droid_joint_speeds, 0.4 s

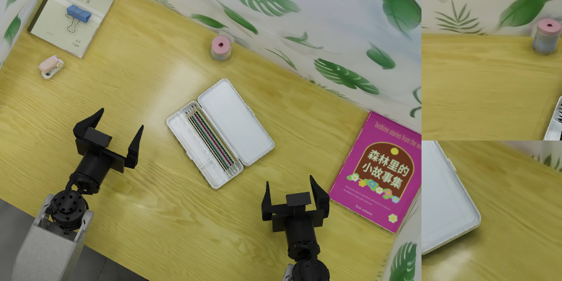R joints 22 -6 3 121 16 -35 32, 467 -125 121, 74 42 -52, 53 -85 7, 89. L joints -32 4 3 -127 3 27 1, 438 253 147, 93 1 -37, 0 -100 -1, 89. Camera 395 25 1092, 9 4 -99, 41 -91 0

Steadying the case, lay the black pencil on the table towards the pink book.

[-0.30, -0.09, 0.22, -0.13, 0.66, -0.28, 0.95, 0.01, 0.00, 0.00, 0.00, 0.00, 0.00, 0.00, 0.00, 0.01]
